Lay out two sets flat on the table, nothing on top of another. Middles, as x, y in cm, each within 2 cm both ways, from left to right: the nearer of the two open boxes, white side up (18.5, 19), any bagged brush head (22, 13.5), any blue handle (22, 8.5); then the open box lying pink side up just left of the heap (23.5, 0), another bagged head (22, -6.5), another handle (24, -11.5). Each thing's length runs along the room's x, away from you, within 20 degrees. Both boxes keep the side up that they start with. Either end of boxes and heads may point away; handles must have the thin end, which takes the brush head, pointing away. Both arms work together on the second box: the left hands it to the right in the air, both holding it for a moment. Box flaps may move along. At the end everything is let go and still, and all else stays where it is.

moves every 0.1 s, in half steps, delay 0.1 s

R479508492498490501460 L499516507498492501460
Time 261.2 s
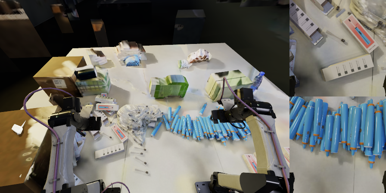C545 R600646351500589545600499503090 L423647343501589545600498502090

R459516482497480499460 L500530515498486501460
R435526473496474500468 L498540519496478500468
R422528464497470499489 L497536523497474499489
R419526463499470498494 L494530525500472500494
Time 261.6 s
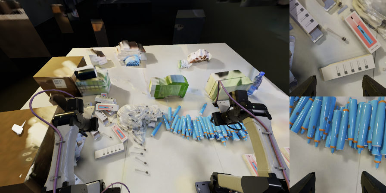C545 R593649348495590543599500512043 L423651344499591542600498507044

R448516473500480500500 L494522520500478500500
R450516477500484500500 L493524519500478500500
R445522477499482498500 L494526520500476500500
R426530468497476499500 L495532522498474501500
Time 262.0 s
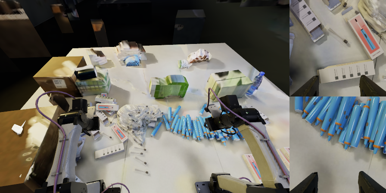C545 R583653344490591541597499525040 L423655346495591541599498517041

R445520472497484499500 L496526520498480501500
R449518475500486500500 L493526519498478501500
R444522475499484498500 L495526518498476501500
R429530466497478499500 L496532520498474501500
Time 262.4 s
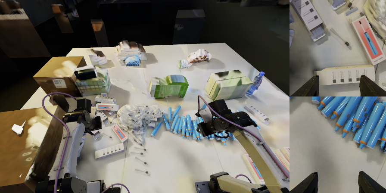C545 R572657339485592537593500537040 L423659349491592539597499525041

R449522475499486498500 L496528515498478501500
R450520477500488500500 L494528516498478501500
R444520475502486499500 L494528516498476501500
R430526468499480498500 L496534520497474499500
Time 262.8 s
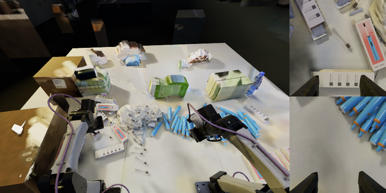C545 R561661335481592533587500549040 L423663351488592536594499534041

R450520477499486498500 L495528513497478499500
R450522481499488498500 L493528514498478501500
R444528479499486498500 L496528515498476501500
R429536471498478496500 L497534517496474502500
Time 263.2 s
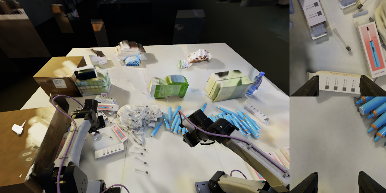C545 R551665330478593530581500558040 L423667353485593534590499543041

R448528478498484496500 L497530512496480500500
R448526482499486498500 L494530511498478501500
R442526480499484498500 L494530511498476501500
R428532472498478496500 L495536513496474502500
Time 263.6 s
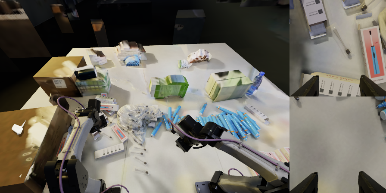C545 R541669326475593526574501567040 L423671355483594531586499551041

R446528479498484496500 L494530511496480500500
R446526479499486498500 L494530511496478500500
R442526478501484497500 L494530511496476502500
R427532470498478496500 L495536513496474502500
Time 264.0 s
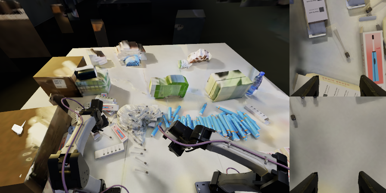C545 R531673321474594522566501575040 L423676357481594528581499558041

R443528478498482496500 L496528511498480501500
R442520480502482499500 L496528511498478501500
R434514477503480501500 L493530510496476502500
R419520471500476500500 L494538511494474501500
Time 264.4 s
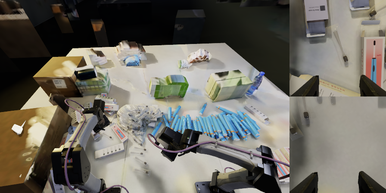C545 R522679317475595517557500582040 L423680359479595525575499566041

R434514482500482500500 L495530509496480502500
R434512482501480502500 L496524511498478501500
R432510476501476502500 L497522512498478501500
R416516466501470502500 L495532513496474502500
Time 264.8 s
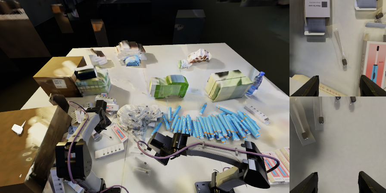C545 R513684313475596514549500587040 L423684361478595521569500572041

R433514474500476500500 L495526513496480502500
R435516473500476500500 L495520513499478503500
R435516475498476501500 L496516515501478502500
R429518471498474501500 L496518515501478502500
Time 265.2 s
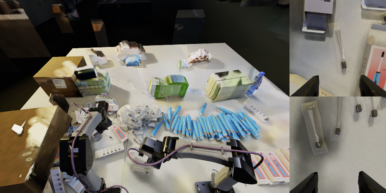C545 R502688309475596511539499592040 L423690362478596516562501579041

R437518469498476501500 L495520513499480503500
R459510477498482501500 L495512509499486503500
R469510481498484501500 L495510509501488502500
R474514486498486501500 L496510506501488502500
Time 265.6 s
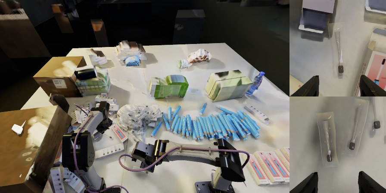C545 R494691306474596509530499595040 L423693363477596514556501583041

R474518486499486498500 L496512506499488503500
R477518484499486498500 L495516503497490503500
R478514486498486501500 L496516502497490503500
R480510485498488501500 L496514502497492503500
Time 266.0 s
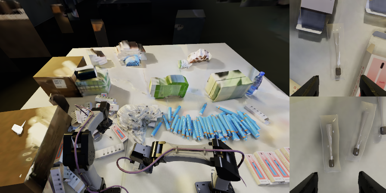C545 R492695305475597508526499597040 L423695364477596514553500585041

R481512487498488501500 L496514500497492503500
R480514485497488499500 L495516498495492503500
R483510486497490499500 L497514497495492503500
R486504489498492501500 L496510495495494504500
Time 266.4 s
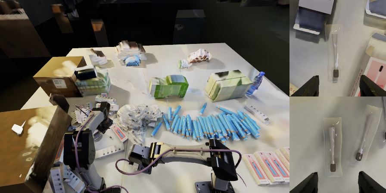C545 R490697305475597507523499597040 L423696365477596514550500586041

R489500490498492501500 L496506495497496503500
R491498489498494501500 L496504495
R492498488498494501500 L496504495
R493498490 L497504493495496504500
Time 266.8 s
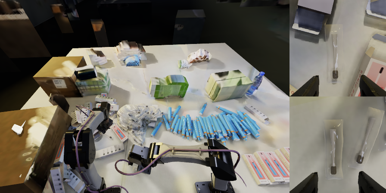C545 R490697305474596506522499598040 L423697365477596514550499587041

R493500490 L497504493495496504500
R495500489 L496504491495498504500
R495500489 L496504491495498504500
R497500488497494499500 L496504491495498504500
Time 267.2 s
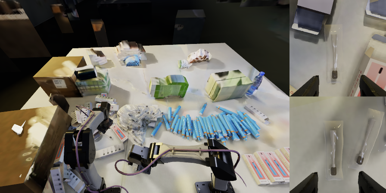C545 R489697305474596507521499598040 L423697365477596514549499587041

R497500488497494499500 L496504491495498504500
R497500488497494499500 L496504491495498504500
R497500488 L496504491495498504500
R497500488 L497504493495498503500
R498500490 L497504493
R497500495 L498504492
L497504495
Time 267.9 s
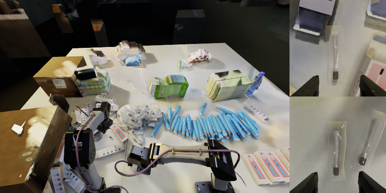C545 R489697303473596505519500598040 L423697365476596513549500587041

L498504496
L498504496
L498504496
L498504496
L498504496
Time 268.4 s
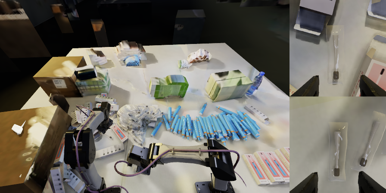C545 R488697303473596505519500598040 L423697365476596513549500587041

L498504496
hold
hold
hold
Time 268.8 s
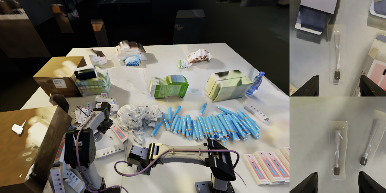C545 R489697303474596505519500598040 L423697364476596512549501587041

hold
L499496503
L499496503
R496522500500502500500 L495520504
R491544500500504500500 L492542506
R488570499 L493568503
R492590497 L494588501
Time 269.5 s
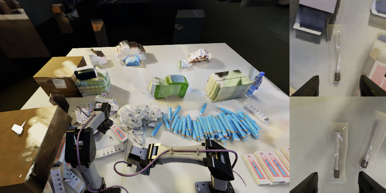C545 R488700303474597505519500598040 L422700364476596511549502587041

R497588497 L494584505
R495574498 L493570510507502501500
R491550500503504505500 L493548514509502500500
R491534500503504505500 L494532511507502501500
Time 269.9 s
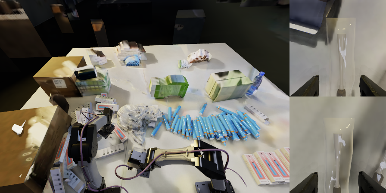C545 R488713303477597504519501598040 L422713363476597509549504587041

R494526501503504505500 L494524511507502501500
R500524500 L494522505
R508526498 L496522495
R514528496 L496524491
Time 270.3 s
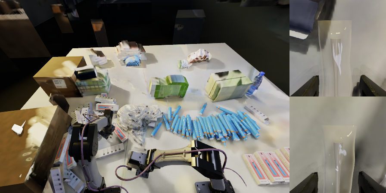C545 R486715303474596505520501598040 L422716364476596512548502587041

R518528496 L496524486
R520528495 L497524484
R516520497 L497518488
R512516497 L498518486
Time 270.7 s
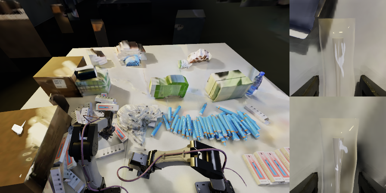C545 R488718303474596505520501598040 L422718364475596513548501587041

R514516496501502497495 L498518486497502499495
R514516496501502497495 L498518486497502499495
R515516495501502497491 L499518487497502499491
R515516495500502496491 L499518489497502497491
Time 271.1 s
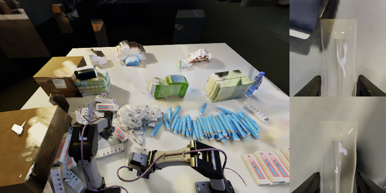C545 R487718303473596505520500598035 L422718364475596513548501588035

R517516494500502496491 L501518488497502497491
R518516496500502496491 L501518488497502497491
R518516496500504496491 L501518488497502497491
R518516496500502496491 L503518488497502497491
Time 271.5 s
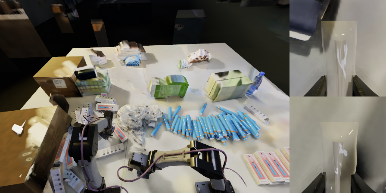C545 R487718303472596505520500598022 L422718364474596513548501588022

R518516496500502496491 L503518488496502495491
R518516496500502496491 L503518488496502495492
R518516496500502496495 L503518488496502495492
R518516496500502496495 L503518488496502495495
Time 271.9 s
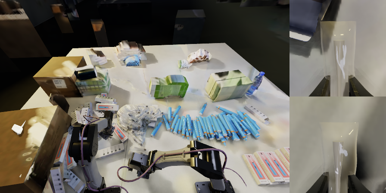C545 R487718303472596505520500598018 L421718364474596513548501588018

R518516496500502496495 L503518488496502495495
R510496498499502494506 L503498497496502495506
R502476499499502494500 L502478504496502495500
R502438499499502494500 L503440505496502495500
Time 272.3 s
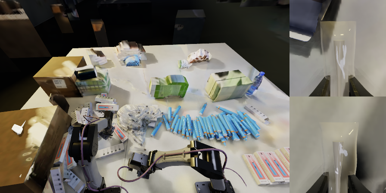C545 R487718303473596505520501598018 L421717364474596513548502588018

R496404502 L502406508
R500394500 L502396504
R506394499 L501396497
R510422498 L500422491
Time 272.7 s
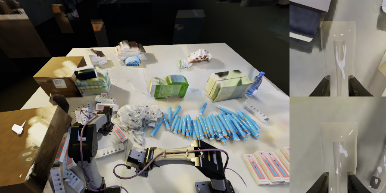C545 R486708303475597505520501598018 L422708366474596511548503588018

R512452497 L500450491
R512474497 L500472491
R506478499 L500476496
R500476500 L501474502505502497500
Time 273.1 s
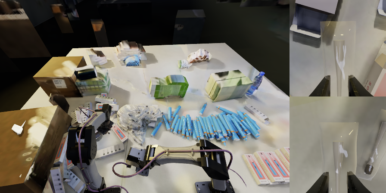C545 R487703303477597504520501598018 L422703364474596509548505588018

R496476502503502505500 L502474504507502497500
R495476503503502507500 L502474504507502497500
R494474501503502507500 L500474504507502497500
R494476501503502507500 L500474504508502498500
R494476501503502507500 L500474504508502498500
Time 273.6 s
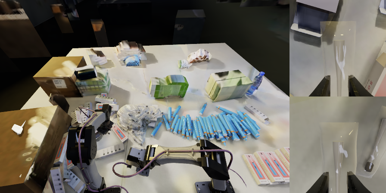C545 R488703303477597504520501598018 L422703364475596509548505588018

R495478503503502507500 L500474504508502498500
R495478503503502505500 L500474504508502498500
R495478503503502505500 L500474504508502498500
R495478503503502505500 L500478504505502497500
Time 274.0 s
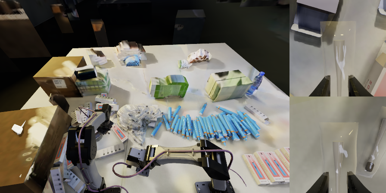C545 R488703303477597504520501598018 L422702364475596510548504588018

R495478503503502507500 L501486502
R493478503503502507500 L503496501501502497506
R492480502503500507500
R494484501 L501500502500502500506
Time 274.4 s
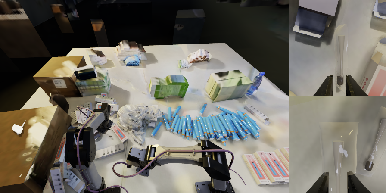C545 R488702303477597504521501598018 L421700365475596512549502587012

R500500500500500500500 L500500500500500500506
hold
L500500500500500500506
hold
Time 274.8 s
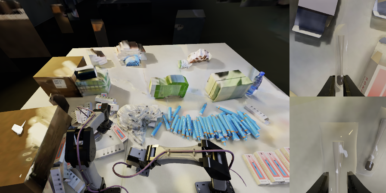C545 R488702302477597504521501598018 L422700365476596512549502587007

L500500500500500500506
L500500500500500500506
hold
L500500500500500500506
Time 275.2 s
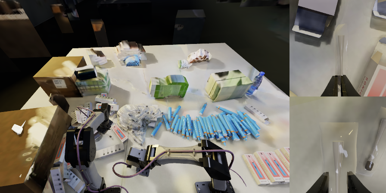C545 R488702302477597504521501598018 L422700365476596512549502587002

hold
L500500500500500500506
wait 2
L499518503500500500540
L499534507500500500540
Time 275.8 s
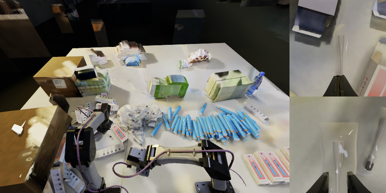C545 R488702302477597504521501598018 L422700365476596512549502587008

L500552509500500500524
L501568506
L500580504
L499582503
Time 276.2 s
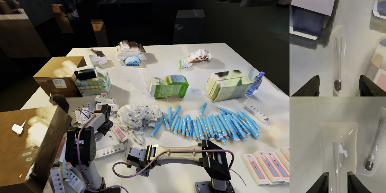C545 R488702302477597504521501598018 L422705365476596513549500587040

L501562506
L499550507
L501544506
L501544502
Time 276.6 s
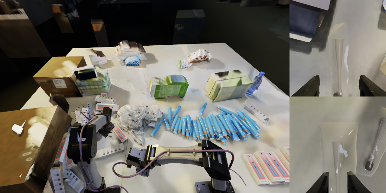C545 R488702302477597504521501598018 L422711366475596513549500587040

L501546497
L501544493
L502542490
L502542486494500501500
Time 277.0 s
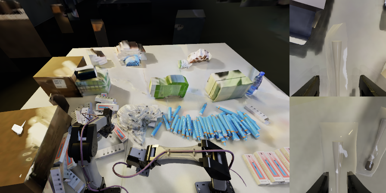C545 R488702302477597504521501598018 L422714366475596514549500587040

L501542484494500501500
L502538486
L502538486
L502536486
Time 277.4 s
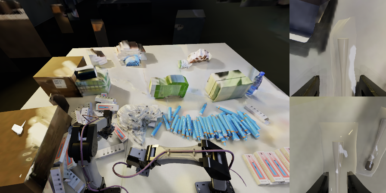C545 R488702302477597504521501598018 L422716364475596514549500587040

L502536486
L503532488
L503526492
L503526492
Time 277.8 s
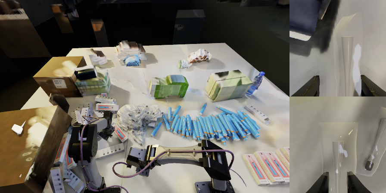C545 R488702302477597504521501598018 L422718364475596513549500587040

L503526492
L503526492
L503526492
L503526492
L503526492
L504526498
L506524504
L506524504496500500495
L504524505496500500495
L504524505496500500491
L504524505496500500491
L506524504496500500491
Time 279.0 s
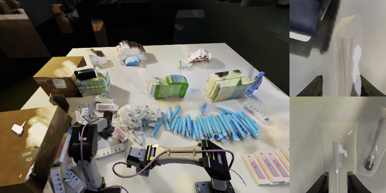C545 R488702302477597504521501598018 L421718364475596513549501587032

L506524504496500500491
L506524504497500499491
L506524504497500499491
L506524504497500497491
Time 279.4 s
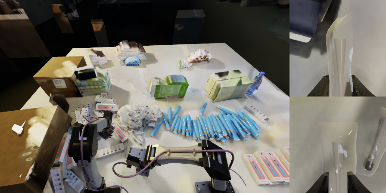C545 R488702302477597504521501598018 L421718364475596513549501587019

L505524502497500497492
L507524501497500497494
L508524503497500497495
L508524503497500497495
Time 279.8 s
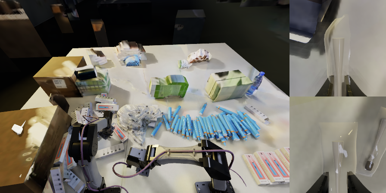C545 R488702302477597504521501598018 L421718364475596513549501587010

L508524503497500497495
L508524503497500497495
L508504503497500497506
L506484504
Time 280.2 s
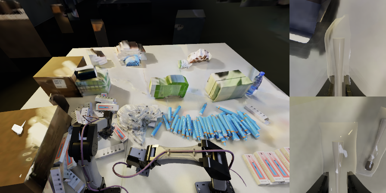C545 R488702302477597504521501598018 L421718364475596513549501587009

L502444504
L500406504
L499394503
L497392497
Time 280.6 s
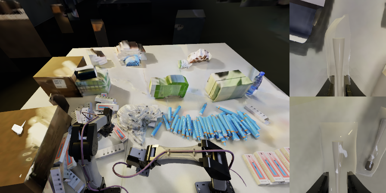C545 R488702302477597504521501598018 L422712367476596512549501587009

L497426488
L498458481
L497480479
L498482486
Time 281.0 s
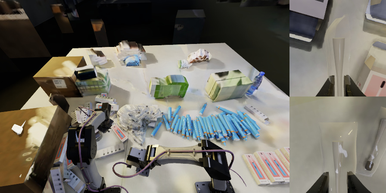C545 R488702302477597504521501598018 L422702367476596512549501587009

L498482492
L497482495
L497482497
L497482497
L497482497
L497482497
L497482497
L497482497
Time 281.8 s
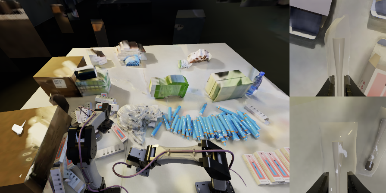C545 R488702302477597504521501598018 L422702366476597511549502587009

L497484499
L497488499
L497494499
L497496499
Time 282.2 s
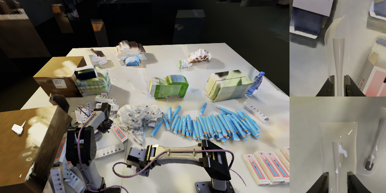C545 R488702302477597504521501598018 L422701366476596512549501587009

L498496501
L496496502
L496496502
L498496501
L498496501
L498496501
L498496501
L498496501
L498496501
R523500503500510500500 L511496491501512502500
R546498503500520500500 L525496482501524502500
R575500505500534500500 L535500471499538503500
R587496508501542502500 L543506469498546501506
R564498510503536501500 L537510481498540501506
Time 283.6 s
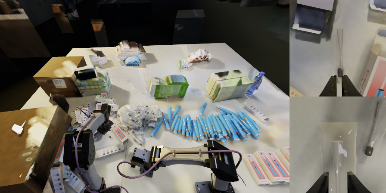C545 R495702302477597505529501596018 L424699362477596514556502583004

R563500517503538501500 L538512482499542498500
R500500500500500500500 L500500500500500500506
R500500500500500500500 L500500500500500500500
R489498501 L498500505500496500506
